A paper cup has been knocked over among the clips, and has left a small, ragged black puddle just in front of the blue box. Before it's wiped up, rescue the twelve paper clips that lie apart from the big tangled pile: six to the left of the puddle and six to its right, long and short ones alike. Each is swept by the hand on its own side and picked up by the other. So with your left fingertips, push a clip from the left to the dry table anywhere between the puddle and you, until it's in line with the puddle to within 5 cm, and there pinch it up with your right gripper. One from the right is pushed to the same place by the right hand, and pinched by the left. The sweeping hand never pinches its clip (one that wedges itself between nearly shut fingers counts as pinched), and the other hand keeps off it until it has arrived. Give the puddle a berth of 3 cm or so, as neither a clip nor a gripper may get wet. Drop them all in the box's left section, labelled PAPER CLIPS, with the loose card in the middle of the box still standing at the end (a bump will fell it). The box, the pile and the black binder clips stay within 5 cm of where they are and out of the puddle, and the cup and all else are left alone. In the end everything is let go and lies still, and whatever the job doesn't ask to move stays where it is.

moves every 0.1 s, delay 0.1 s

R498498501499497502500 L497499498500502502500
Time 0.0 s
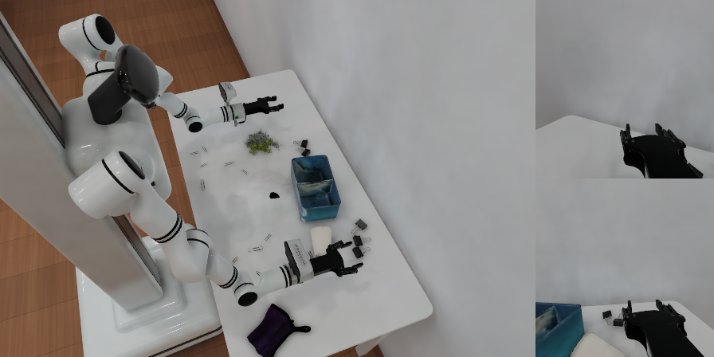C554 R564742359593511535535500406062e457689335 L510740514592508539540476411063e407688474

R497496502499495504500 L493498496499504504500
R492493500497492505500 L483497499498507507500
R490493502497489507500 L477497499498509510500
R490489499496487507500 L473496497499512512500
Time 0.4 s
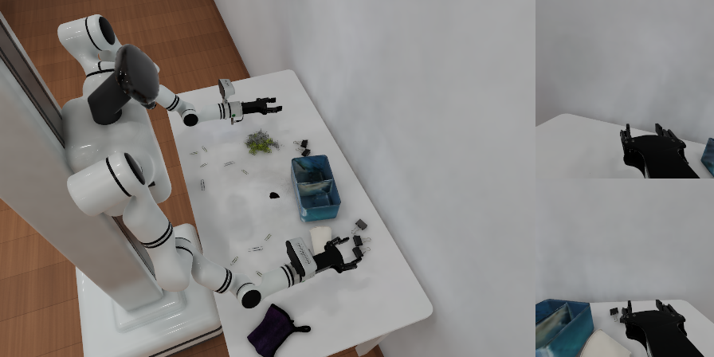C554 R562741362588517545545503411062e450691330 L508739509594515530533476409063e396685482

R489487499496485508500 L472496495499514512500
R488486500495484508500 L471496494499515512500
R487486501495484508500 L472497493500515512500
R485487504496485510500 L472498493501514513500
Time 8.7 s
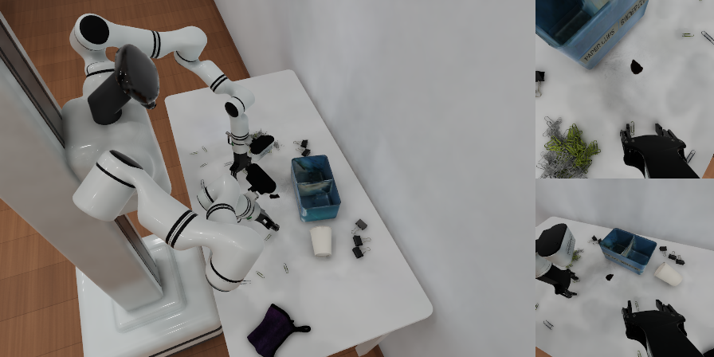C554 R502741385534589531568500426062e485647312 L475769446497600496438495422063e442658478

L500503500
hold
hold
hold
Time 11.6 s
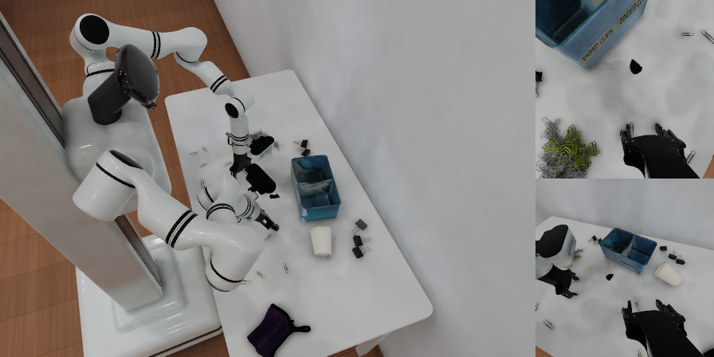C554 R502741385534589531568500426062e485647312 L475769446497600496437495422063e442659477

L497500501
Re497503496 L496500497500498500500
Re496504496 L496500492500492499500
R499502499 L495500490500487499500
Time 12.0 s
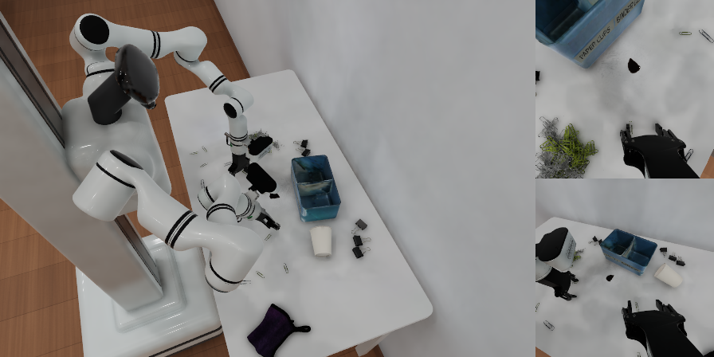C554 R502741385534588532568500426062e485648311 L474769444497600496441495419063e442659478

L495500487500484500500
L496500486500482500500
L496500482500483500500
L497500482500483500500
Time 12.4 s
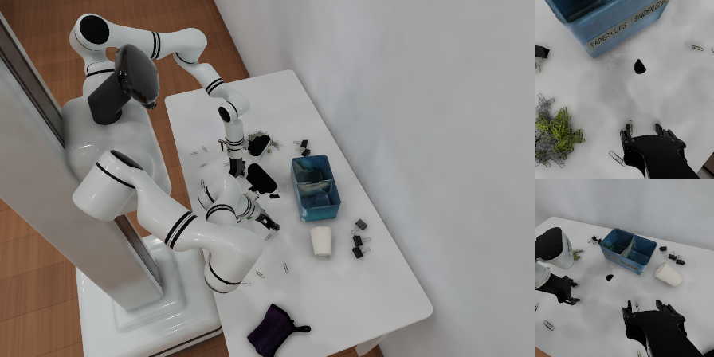C554 R502741385534589531568500426062e484648311 L472769440498600495461495408063e442660477

L499500481500483500500
L500500481500483500500
L500500480500488500500
L499500480500493500500
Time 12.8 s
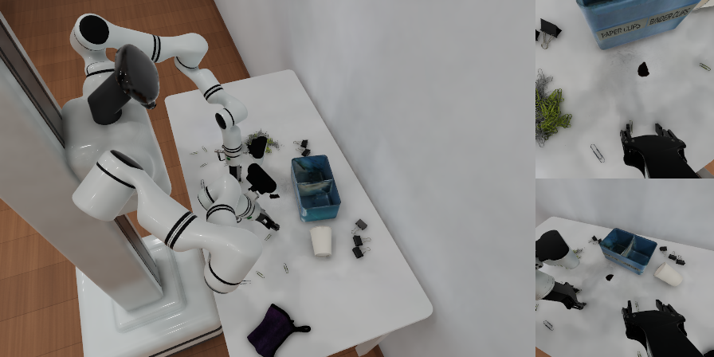C554 R502741385534589531568500426062e484648311 L472769432499600495487495401063e443661472

L498499479
L498499479
L498500481
L498500482
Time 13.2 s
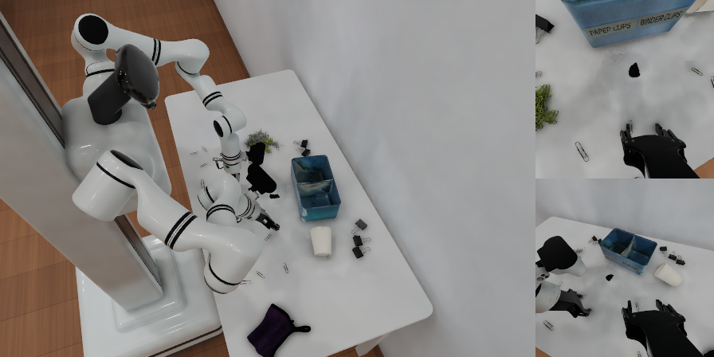C554 R502741385534589531568500426062e484649311 L471769425499600495490495401063e444662468

L498500484
L499499485
L498500487
L499500487
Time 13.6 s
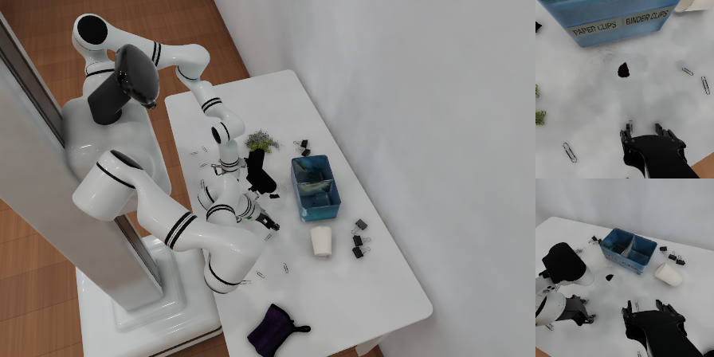C554 R502741385534589531568500426062e484649311 L470769418499600495489495401063e445662462

R498501502500501501465 L499500489
R496502504500502502465 L499499490
R491504511500506505476 L499500492
R487506516500508507493 L500500494
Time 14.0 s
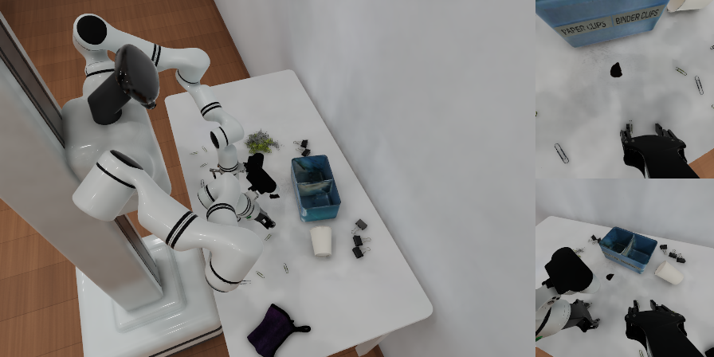C554 R501742386533590529564502423029e485651314 L470769414499600495489495401063e445662460

R483507522500509508500e505522527 L500495498e505492499
R482508524500511508500e503524530 L501490502e506489504
R479510524499512509500 L502483508500498499500
R479510524499511509500 L501479514500496500500
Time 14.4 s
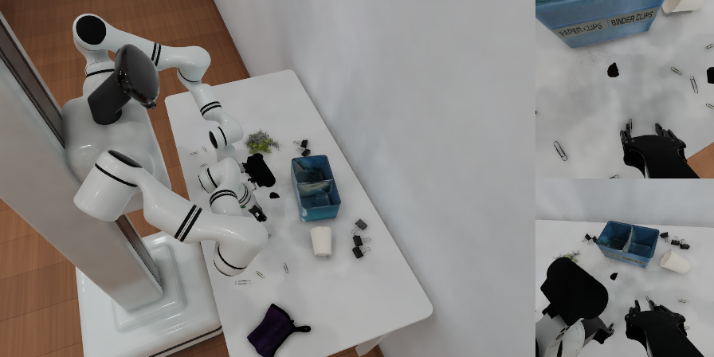C554 R495745393527593524552507415028e487657323 L469767413499600494490494401063e446660460

R481509525499511509500 L500480521501493500500
R481509524498512509500 L500483527501490499500
R481508524498512508500 L499488530501490499500
R480509524498511508500e492518535 L500492534501490500500
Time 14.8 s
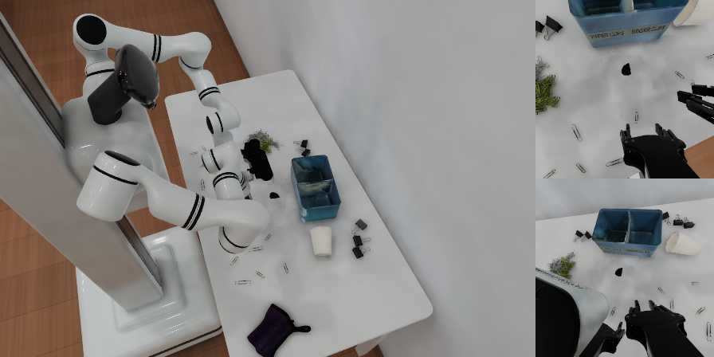C554 R488749401519597517534510407028e487663337 L468759420500600494500494400063e447656469

R479509524497512508500e489518535 L500495534501490500500
R478510523497513508500 L500497534500489500500
R478509523497512507500 L499499534500490500500
R480509522496512507500 L499500534501489500500
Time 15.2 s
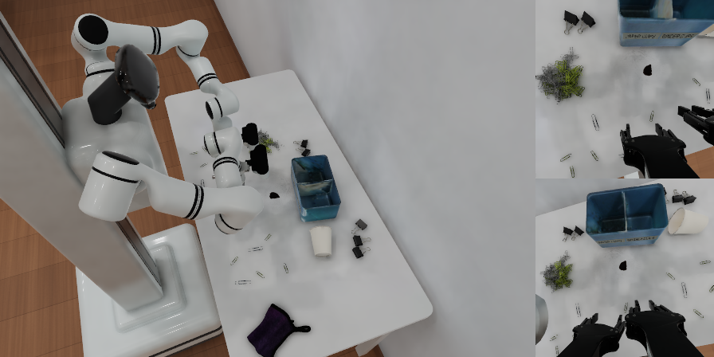C554 R481752410511599510515509402028e483669350 L467758432500600495513495401063e443654479

R481508521496511506500 L499499530501490499500
R484507519497509505500 L500499526500492499500
R487506515497507504500 L500500522500494500500
R493503509499504502500e501493514 L500500513500496500500
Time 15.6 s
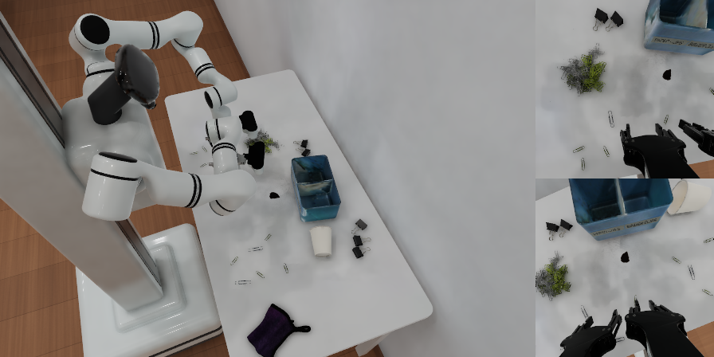C554 R474756417504600503498503400028e479670362 L466758444501600495526495404063e439653488

R494502506499502501500e503491510 L500499509500497500500
R498501505499503501500 L500499509500496500500
R498501506499503501500 L500499511500496500500
R496501506499503501500 L500499509500497500500
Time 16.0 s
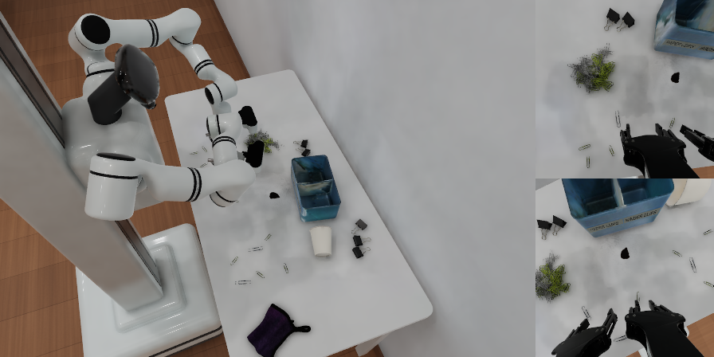C554 R472757419502600502494502400028e479669366 L466758447501600496529495405063e437652490

R496502506 L500499508500497499500
R496502506500502501500e503490509 L500499508499497499500
R497501506499503501500e504488509 L501499509500497500500
R503499504 L501499507
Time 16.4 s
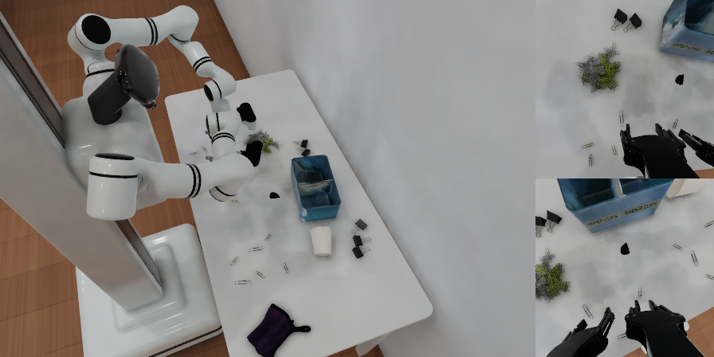C554 R469758421500600500491500400028e478667369 L466757450502600495533495406063e435652492

R502500502 L501500503
L501500501
hold
hold
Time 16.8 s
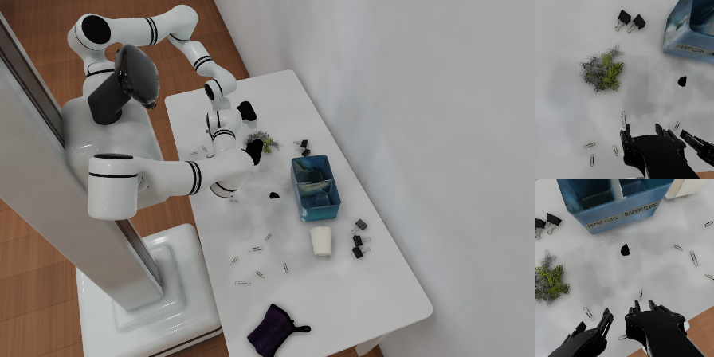C554 R470758421500600500489500401028e478666371 L466757451501600496534495406063e435651493

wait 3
R503507499 L499502503
R505513497500501500500 L499504505500499500500
R504520495500502500500 L499507508500498500500
R503524495500502500500 L500508509
R501516497e500500500 L499506506
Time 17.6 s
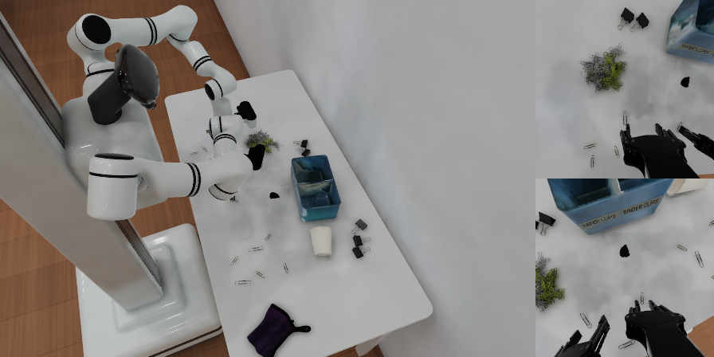C554 R471765420500600500488500401028e477668370 L465759453501600495536495407063e434652493

R500512498e502497502 L499508505500498499500
R502511501 L499511506
R502509500 L498513507500498500500
R499505500 L499512504
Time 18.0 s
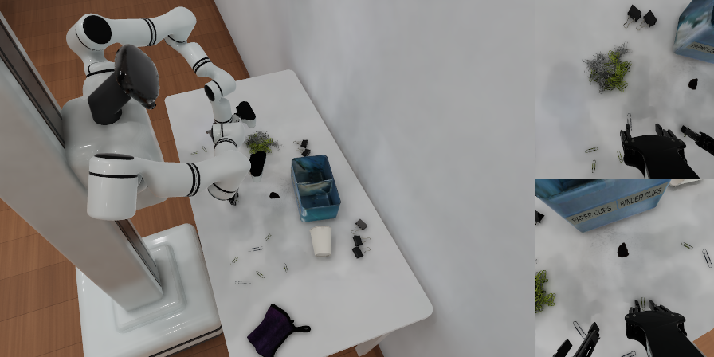C554 R472769420500600500487500401028e477668371 L466763455502600495538495408063e432654494

R499502500 L499510502
R500502499e504494502 L499508500
R500502499e504493503 L499508500e495510498
R502501500 L499508500e495511498
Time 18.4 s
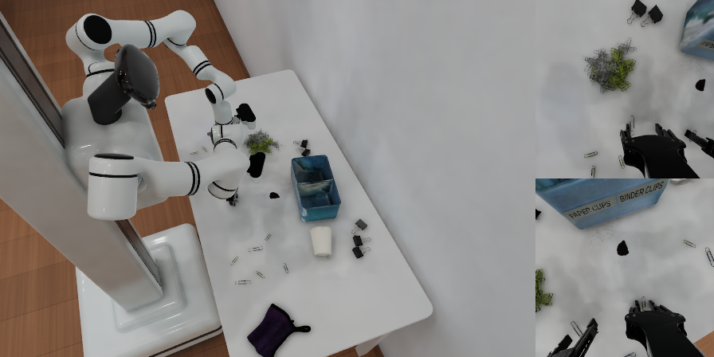C554 R471770420500600500488500401027e477668371 L466766456502600495539495408063e431656494

R501502500 L498508500
R502503500 L498507499
R501502499 L500505499
R501501499 L499504499
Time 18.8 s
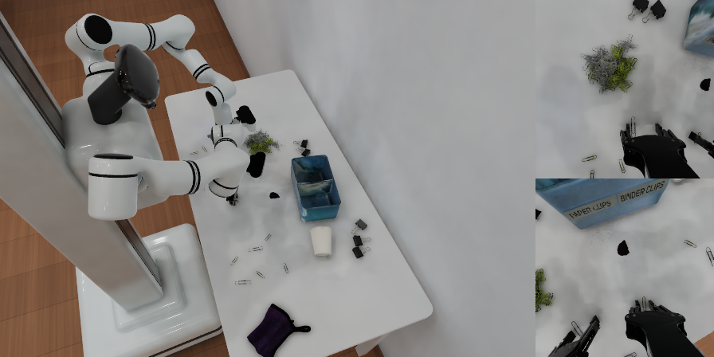C554 R471770420500600500487500401026e477666372 L465769456502600495539495408063e430659493

Re504494501 L499502500
Re504494501
R502500499
hold
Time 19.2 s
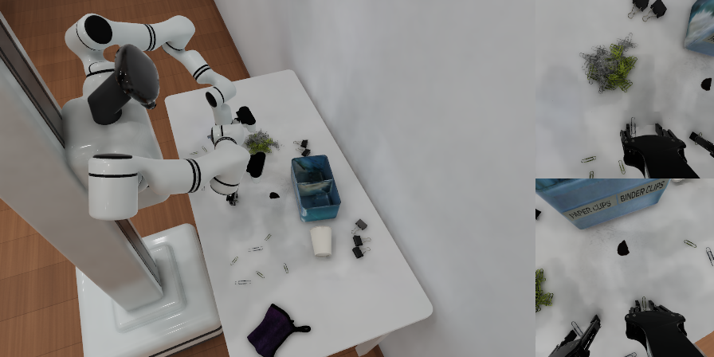C554 R471770420500600500487500401025e478665373 L465769456502600495539495408063e430659493

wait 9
R501499499
R501497499
R501497499
hold
R500500500500500500492
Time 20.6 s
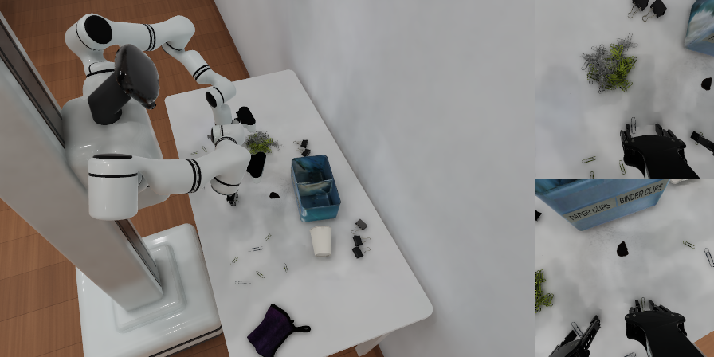C554 R471769420500600500487500401026e478665372 L465769456502600495538495408063e430659493

R500501501500500500492
R500502501500500500488e502494503
R499502501500500500492e502493504
R501500502501501500491
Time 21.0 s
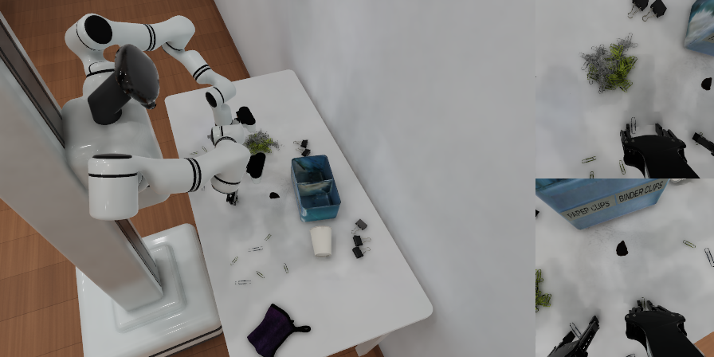C554 R471770419500600499487500401016e478664373 L465769456502600495538495408063e430659493

R501501501501500500495
R500501500500500500490
R499500500500500500493
hold
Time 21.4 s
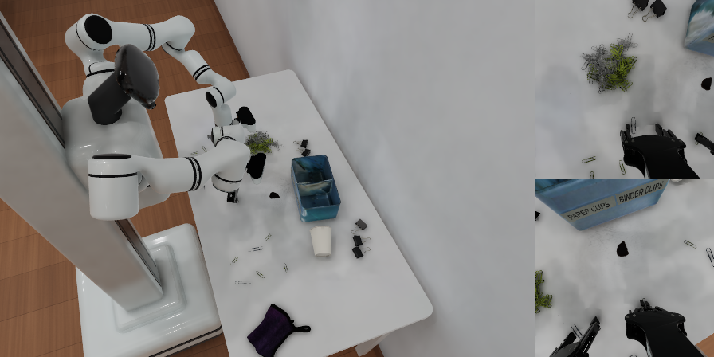C554 R472770420500600500487500401000e479663373 L465769456502600495538495408063e430659493

hold
hold
hold
R500496500
R500491500
